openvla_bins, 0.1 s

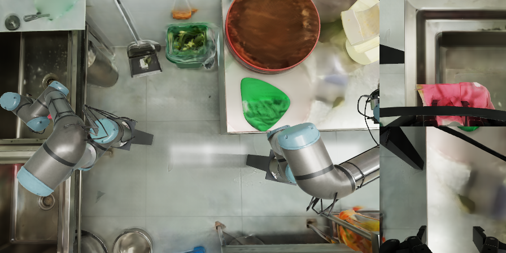R 801 -74 1136, 3 9 100, -1 -100 9, 70. L -725 -76 1348, 3 9 100, -100 1 3, 35. Camera 1378, -4 -9 -100

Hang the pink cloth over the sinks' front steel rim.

128 128 128 128 128 128 203 132 128 128 128 128 128 0
